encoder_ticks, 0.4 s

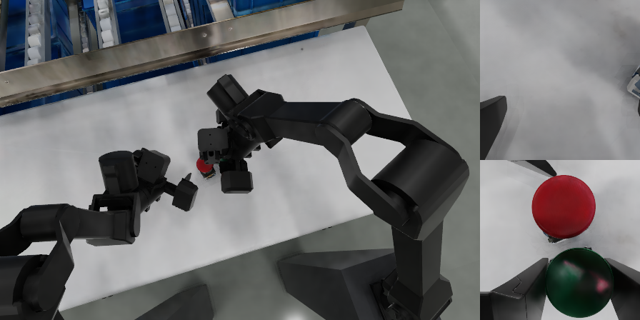R joints 24 127 72 -23 -19 -52, 358 -26 77, 5 37 -93, 98 -20 -3, 33. L joints -13 128 41 37 20 21, 381 96 43, 52 -47 -72, -66 -75 1, 86. Camera 148 4 746, 28 -9 -95, -28 -96 1
2321,3491,2867,1785,1836,1453,33,1897,3503,2518,2468,2271,2283,86

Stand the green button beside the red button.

2325,3498,2865,1796,1834,1453,0,1897,3503,2518,2468,2271,2283,86
